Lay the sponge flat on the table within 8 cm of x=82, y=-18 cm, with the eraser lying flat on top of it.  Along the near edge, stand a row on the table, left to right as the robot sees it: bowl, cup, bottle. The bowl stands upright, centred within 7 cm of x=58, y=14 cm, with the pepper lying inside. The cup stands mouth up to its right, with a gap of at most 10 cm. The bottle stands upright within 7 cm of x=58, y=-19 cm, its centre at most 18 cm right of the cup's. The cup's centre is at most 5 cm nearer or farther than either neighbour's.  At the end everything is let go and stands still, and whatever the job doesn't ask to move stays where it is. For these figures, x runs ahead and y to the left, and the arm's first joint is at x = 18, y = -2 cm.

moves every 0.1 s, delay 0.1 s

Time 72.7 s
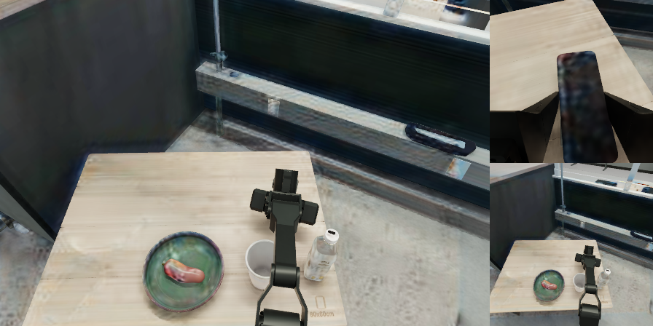C548 R534700385518577560596500472061

R500500500500500500513
hold
hold
hold
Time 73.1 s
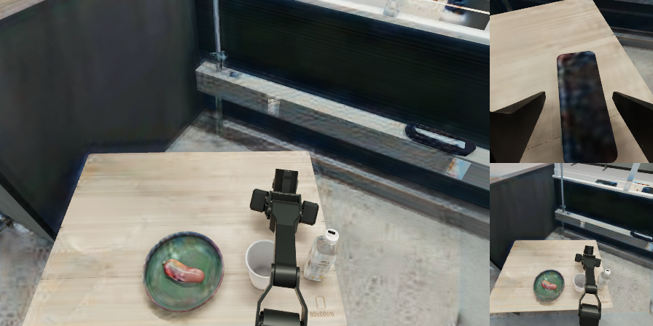C548 R534700385518577561596500472086

hold
R499496496
R498491493
R498489491
R497488490
R497489490
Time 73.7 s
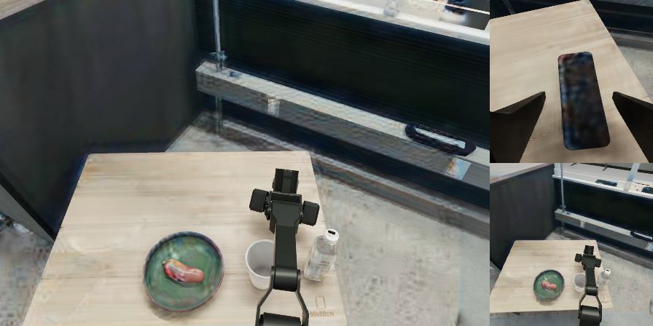C548 R534697382518577561596500472086

R497490491
R497490491
R497489491
R496489491
